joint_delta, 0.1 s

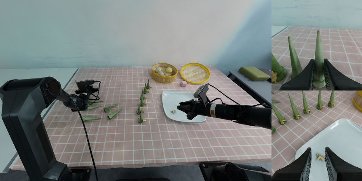R joints -10 76 -22 -90 -40 53, 281 -205 101, 59 54 -60, 67 -74 -1, 23. L joints 7 125 -50 0 -59 -2, 514 368 51, 97 13 -23, 13 -99 0, 15. Camera 10 49 515, 69 -3 -72, -4 -100 0

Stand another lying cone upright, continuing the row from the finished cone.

R500500500500500500501 L498497500504498499485
